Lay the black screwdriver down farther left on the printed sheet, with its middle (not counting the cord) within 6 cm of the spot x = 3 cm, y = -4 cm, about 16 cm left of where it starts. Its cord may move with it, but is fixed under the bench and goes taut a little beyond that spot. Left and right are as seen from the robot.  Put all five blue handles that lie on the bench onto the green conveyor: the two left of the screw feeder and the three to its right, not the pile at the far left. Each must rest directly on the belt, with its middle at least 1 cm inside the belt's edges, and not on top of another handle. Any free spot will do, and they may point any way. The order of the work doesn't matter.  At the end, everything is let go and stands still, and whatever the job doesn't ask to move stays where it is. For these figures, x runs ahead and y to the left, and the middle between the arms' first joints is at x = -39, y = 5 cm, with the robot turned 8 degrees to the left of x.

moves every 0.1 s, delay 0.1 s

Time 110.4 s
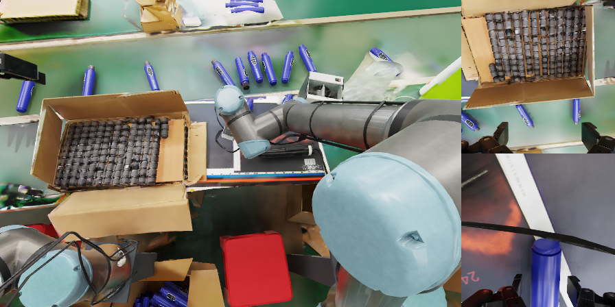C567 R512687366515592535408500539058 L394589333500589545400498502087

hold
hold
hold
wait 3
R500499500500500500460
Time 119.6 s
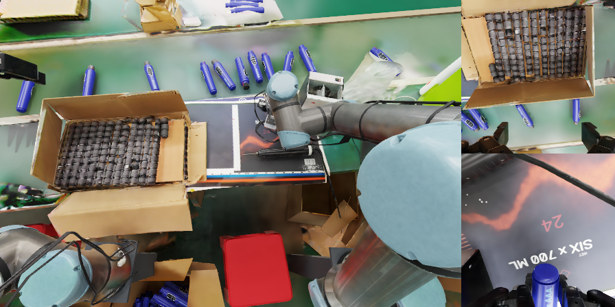C567 R545682376513593535406500535032 L394589333500589545400498502087

R499475613500477500490
R505479617500475500490
R510482619500473500490
R514487620500472500490
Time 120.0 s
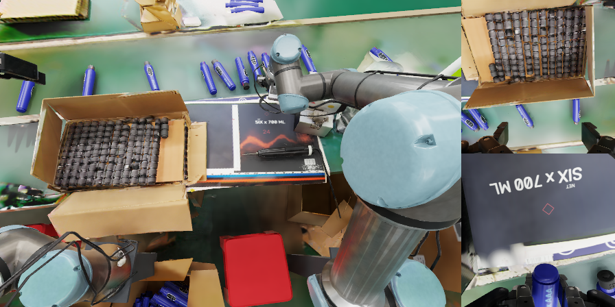C567 R544676402506593537401500517032 L394589333500589545400498502087

R517490620500472500490
R519496620500473500490
R521501619500473500490
R522512613500476500490
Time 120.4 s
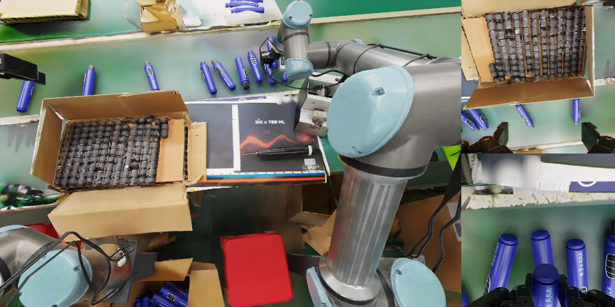C567 R547673431498593537400500494032 L394589333500589545400498502087

R523521606501478500490
R520530585501483500490
R517537567500486500490
R512538544500491500490
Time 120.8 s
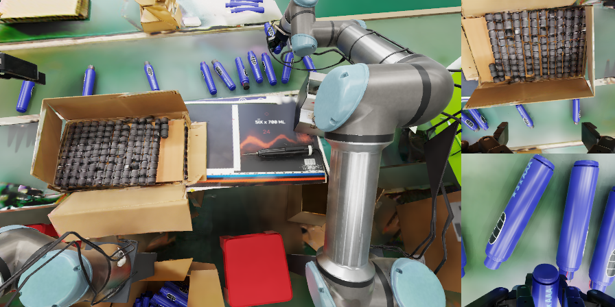C567 R553677456491593537403500476032 L394589333500589545400498502087

R507538527500493500490
R504532515500496500490
R502526508
R501518504500499500514
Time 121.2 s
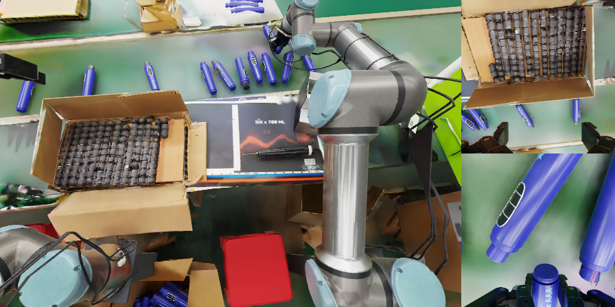C567 R555686465488593536405500470032 L394589333500589545400498502087

R500512502500500500512
R500507501500500500512
R500503501500500500512
R500502501500500500509
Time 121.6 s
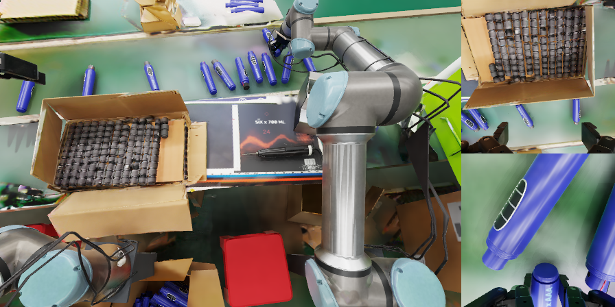C567 R555689465488593536405500469040 L394589333500589545400498502087

hold
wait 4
R498488499
R496476499
R494455495
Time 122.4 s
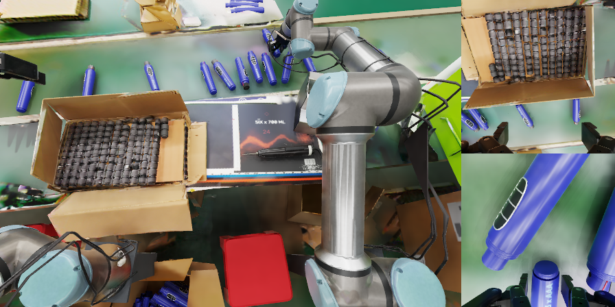C567 R555690465488593535405500469044 L394589333500589545400498502087

R492434492
R493417485
R496407480
R498408476
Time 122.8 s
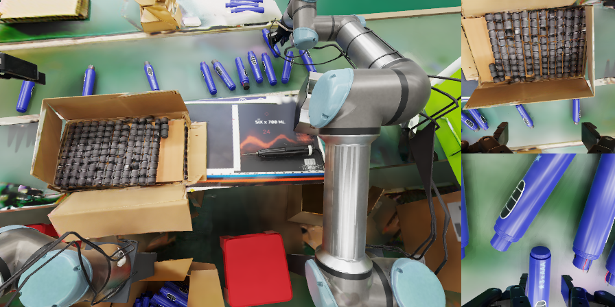C567 R554677464488593535405500469044 L394589333500589545400498502087

R500411474
R500424477
R500436480
R500455486
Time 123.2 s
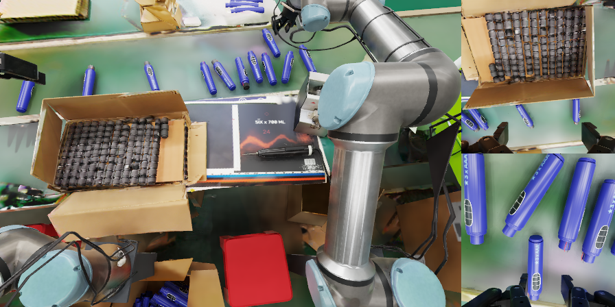C567 R554656458488593535405500469044 L394589333500589545400498502087

R500471490
R500483494
R500490496
R500494498
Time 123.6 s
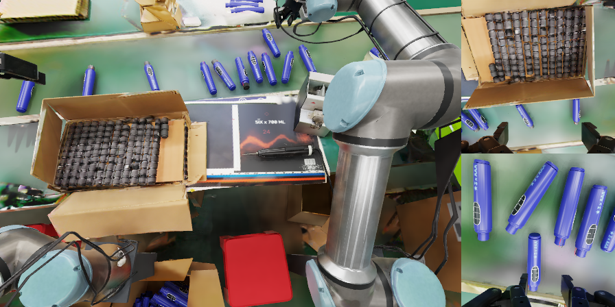C567 R554649456488593535405500469044 L394589333500589545400498502087

R500495499
R500496499
R500498499
hold
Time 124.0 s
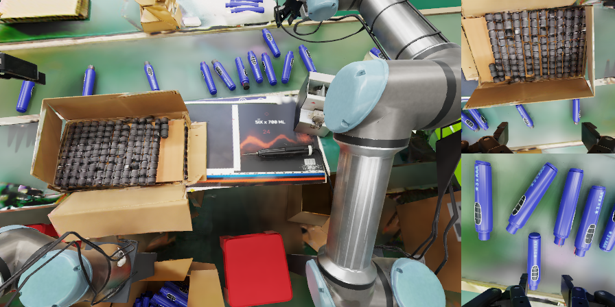C567 R554647455488593536405500469044 L394589333500589545400498502087

hold
hold
hold
hold
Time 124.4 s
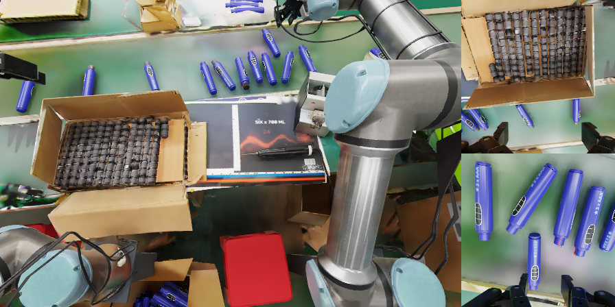C567 R554647455488593536405500469044 L394589333500589545400498502087

hold
hold
hold
hold
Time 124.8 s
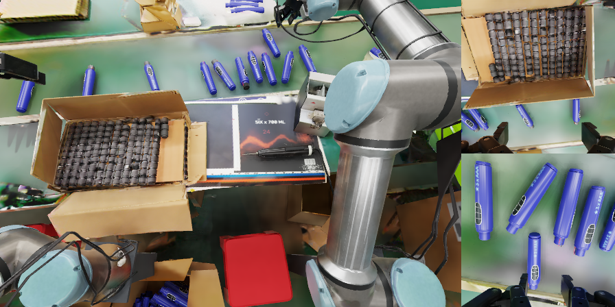C567 R554647455488593536405500469044 L394589333500589545400499502087

hold
hold
hold
hold
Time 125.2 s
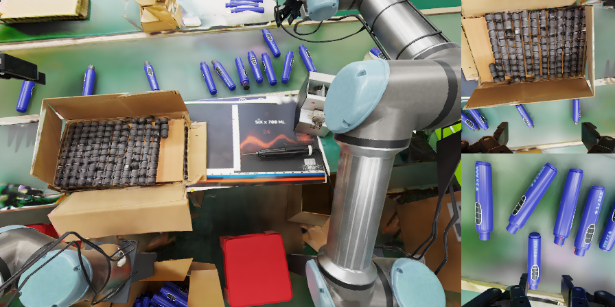C567 R554647455488593536405500469044 L394589333500589545400499502087

hold
hold
hold
hold
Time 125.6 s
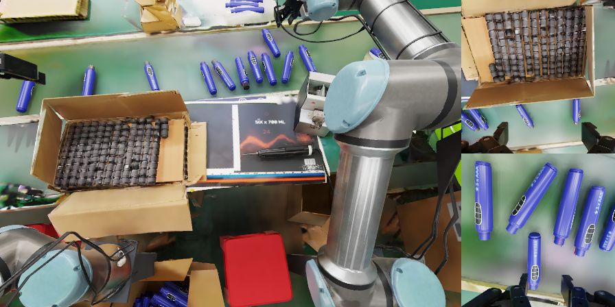C567 R554647455488593536405500469044 L394589333500589545400499502087

done
